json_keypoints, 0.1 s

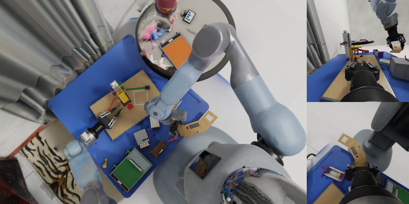R 199 -79 80, -45 -6 -89, -50 85 19, 58. L 500 50 71, 0 -98 -21, -100 2 -8, 20. Camera 267 52 1304, 10 -11 -99, -73 -69 0
{"right": {"points": [252.9, -71.7, 186.8, 218.1, -112.3, 72.5, 179.5, -46.3, 87.3]}, "left": {"points": [499.9, 167.8, 95.6, 479.8, 50.8, 69.1, 519.3, 50.0, 72.2]}}

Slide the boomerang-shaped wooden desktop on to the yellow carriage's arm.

{"right": {"points": [258.3, -80.7, 191.0, 204.2, -95.4, 83.4, 191.3, -61.7, 91.6]}, "left": {"points": [499.9, 167.8, 95.6, 480.0, 50.8, 69.1, 519.2, 50.0, 72.2]}}
